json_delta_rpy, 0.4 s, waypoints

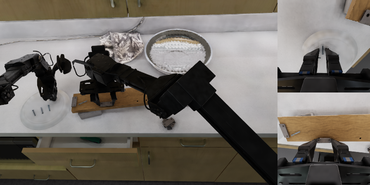R 465 84 77, 6 3 -100, -3 -100 -4, 46. L 569 312 25, 1 1 -100, -98 -18 -1, 18. Camera -6 -18 715, 61 -3 -79, -13 -99 -6

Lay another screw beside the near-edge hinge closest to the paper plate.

{"right": {"position": {"x": -0.7, "y": 0.6, "z": 0.0}, "rotation": {"roll": 0.0, "pitch": 0.0, "yaw": 0.5}, "grip": 0.89}, "left": {"position": {"x": -2.3, "y": -0.5, "z": 0.3}, "rotation": {"roll": 0.0, "pitch": 0.4, "yaw": -0.1}, "grip": 0.26}}
